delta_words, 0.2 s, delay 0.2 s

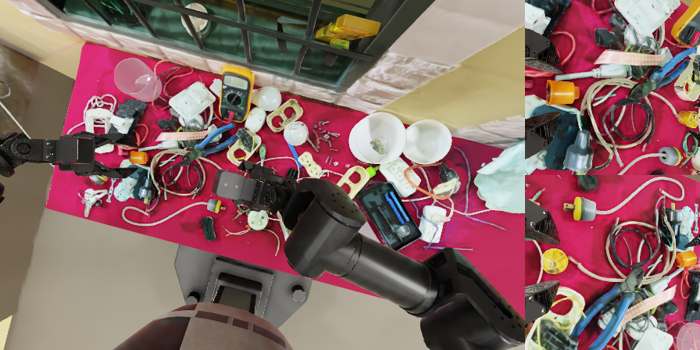R -76 730 -16, -48 87 14, 26 -1 97, 47. L -340 735 42, 51 86 -1, -2 0 -100, 49. Camera 760, -2 100 0, 100 2 0

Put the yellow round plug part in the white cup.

R left 4 down 10 near 1 tipaway 0 close 47 L right 4 down 9 tipaway 0 close 49
